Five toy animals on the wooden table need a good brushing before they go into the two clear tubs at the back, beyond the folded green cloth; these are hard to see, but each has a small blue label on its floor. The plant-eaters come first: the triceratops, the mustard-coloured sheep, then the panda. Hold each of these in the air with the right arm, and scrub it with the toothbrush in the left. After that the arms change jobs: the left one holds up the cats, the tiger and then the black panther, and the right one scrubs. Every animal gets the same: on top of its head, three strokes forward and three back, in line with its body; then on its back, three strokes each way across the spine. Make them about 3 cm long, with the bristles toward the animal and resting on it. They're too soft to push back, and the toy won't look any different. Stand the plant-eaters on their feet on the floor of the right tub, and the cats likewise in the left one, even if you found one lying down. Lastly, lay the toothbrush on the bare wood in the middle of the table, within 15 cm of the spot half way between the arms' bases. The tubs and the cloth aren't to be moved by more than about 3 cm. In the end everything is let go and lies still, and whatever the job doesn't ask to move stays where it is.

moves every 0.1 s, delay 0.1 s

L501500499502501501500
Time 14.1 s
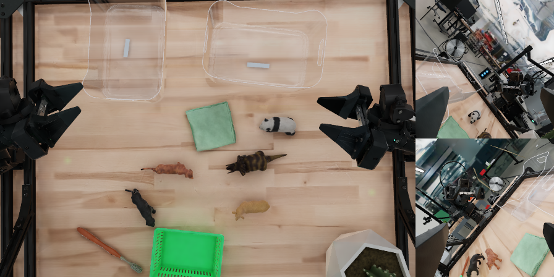C588 R548665266403500526517575564081 L441661273591493541521423440081

L502501497503501503500
L504502495506503506500
L505502493509504509500
L506503491513505511495
L507504489514506513495
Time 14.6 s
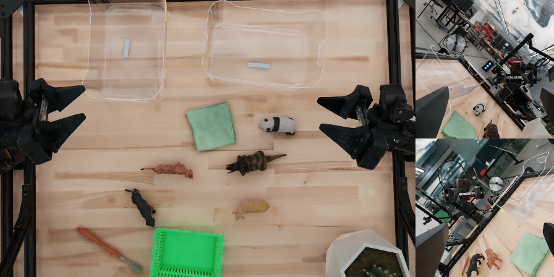C588 R548665266403500526517575564081 L443661271593496536523429433081

L508504489515507513495
L508503488515507513500
L508504488515507512500
L507504488515507512500
L507504489515508511500
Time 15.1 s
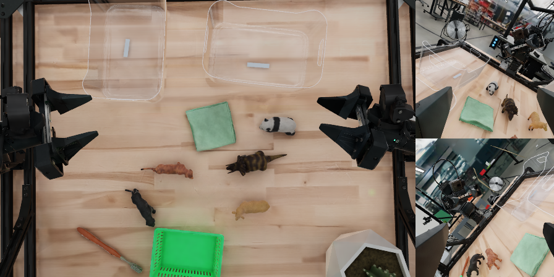C588 R548665266403500526517575564081 L447664265596511525528457414074

L507505488515509511500
L506504489515509510495
L506504488516510510495
L506504488516510510500
L506505488516510510500
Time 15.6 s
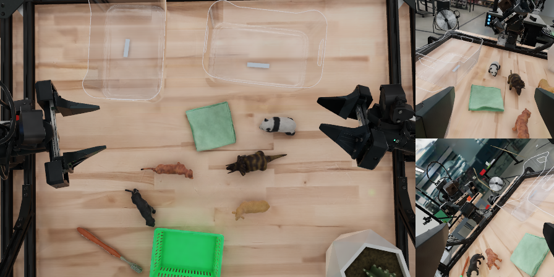C588 R548665266403500526517575564081 L450666259596524515519486403070

L506505488515510510500
L506504488515510509500
L505503488515511508495
L504504487515512507495
L504504488515512507500
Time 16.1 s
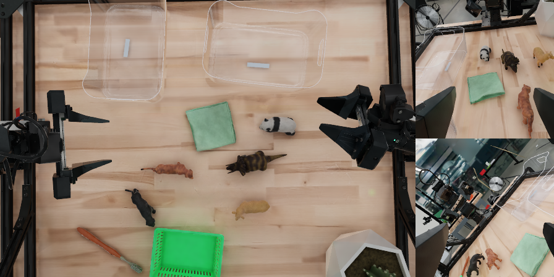C588 R548665266403500526517575564081 L452668253593536506501513401067

L504504487515512507500
L504504487515512507500
L505504487516512507500
L504504488515513506500
L504504488515513506500
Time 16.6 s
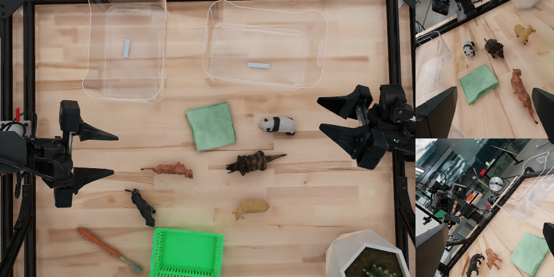C588 R548665266403500526517575564081 L454670247588548497477537410065

L503506487514514506494
L503505486514514505494
L503505487514514504495
L502506486514515505500
L502506487514515505500
